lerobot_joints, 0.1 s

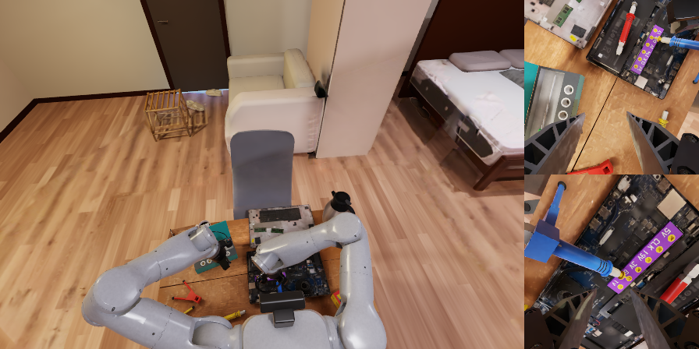R joints 9 -75 -29 -110 21 50 59, 285 -18 116, 5 -15 -99, 77 64 -6, 36. L joints -62 -42 77 -122 -89 36 -22, 340 198 220, 12 -22 -97, -87 -49 0, 44. Camera -90 41 1251, 66 -3 -75, -9 -100 -3
{"right_j1.pos": 8.8, "right_j2.pos": -74.8, "right_j3.pos": -29.0, "right_j4.pos": -110.4, "right_j5.pos": 21.0, "right_j6.pos": 49.6, "right_j7.pos": 59.4, "right_grip.pos": 43, "left_j1.pos": -62.0, "left_j2.pos": -42.1, "left_j3.pos": 76.8, "left_j4.pos": -122.1, "left_j5.pos": -88.7, "left_j6.pos": 36.5, "left_j7.pos": -21.9, "left_grip.pos": 53}

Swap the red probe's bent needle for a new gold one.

{"right_j1.pos": 6.7, "right_j2.pos": -78.2, "right_j3.pos": -29.6, "right_j4.pos": -102.0, "right_j5.pos": 24.1, "right_j6.pos": 54.2, "right_j7.pos": 58.1, "right_grip.pos": 44, "left_j1.pos": -62.0, "left_j2.pos": -42.1, "left_j3.pos": 76.8, "left_j4.pos": -122.1, "left_j5.pos": -88.7, "left_j6.pos": 36.5, "left_j7.pos": -21.9, "left_grip.pos": 54}
